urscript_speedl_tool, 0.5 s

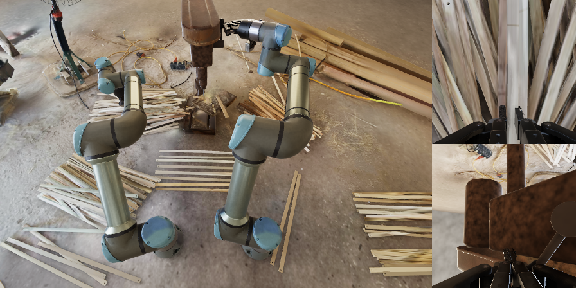R 44 494 983, -74 21 64, -65 -1 -76, 0. L -513 973 921, 12 99 0, 1 0 100, 13. Camera 1072, 2 83 55, 100 -3 0

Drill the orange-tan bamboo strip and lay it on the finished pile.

speedl(in_tool([0.000, 0.000, 0.000, 0.00, 0.00, 0.00]), a=5) # right
rq_move(255) # right
speedl(in_tool([0.003, 0.001, 0.020, 0.00, 0.00, 0.00]), a=5) # left
rq_move(255) # left
